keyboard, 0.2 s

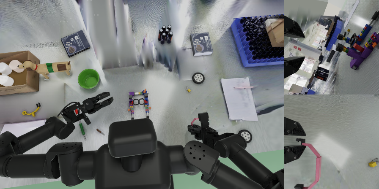R 308 1131 137, -17 92 36, 97 10 20, 21. L -197 1020 303, 83 21 51, -55 39 74, 42. Camera 1224, -1 96 30, 100 1 0

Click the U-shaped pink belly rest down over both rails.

R> a47 r11 w24 i6 q9 j2 x21 L> d49 r24 w10 i6 q7 j3 x1
